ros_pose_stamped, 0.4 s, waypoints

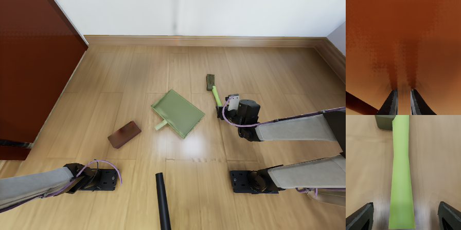R 365 -285 33, 80 10 -59, 13 -99 0, 61. L 197 735 319, -5 94 -34, 95 -6 -31, 12. Camera 64 3 567, 42 1 -91, 1 -100 0
right_pose: {position: {x: 0.3648, y: -0.2846, z: 0.0326}, orientation: {x: -0.891, y: -0.058, z: -0.449, w: 0.030}}
right_gripper: {position: 0.0607}
left_pose: {position: {x: 0.1973, y: 0.7354, z: 0.3189}, orientation: {x: -0.653, y: -0.493, z: -0.321, w: 0.478}}
left_gripper: {position: 0.0118}

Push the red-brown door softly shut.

right_pose: {position: {x: 0.3593, y: -0.2861, z: 0.0712}, orientation: {x: -0.891, y: -0.062, z: -0.450, w: 0.032}}
right_gripper: {position: 0.0606}
left_pose: {position: {x: 0.1951, y: 0.7056, z: 0.3356}, orientation: {x: -0.642, y: -0.500, z: -0.329, w: 0.479}}
left_gripper: {position: 0.0298}
